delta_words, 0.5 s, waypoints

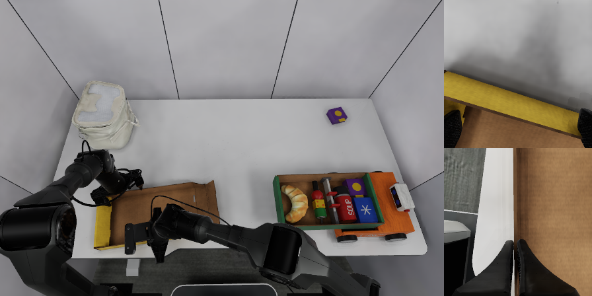R -199 815 147, -39 92 -2, -15 -4 99, 3. L -307 817 286, 3 100 -3, 87 -1 50, 99. Camera 856, 0 87 49, 100 0 0

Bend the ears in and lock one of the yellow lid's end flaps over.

R right 14 down 26 near 5 tipnear 1 tipright 4 close 3 L left 9 down 1 near 9 ccw 9 tipleft 1 open 1
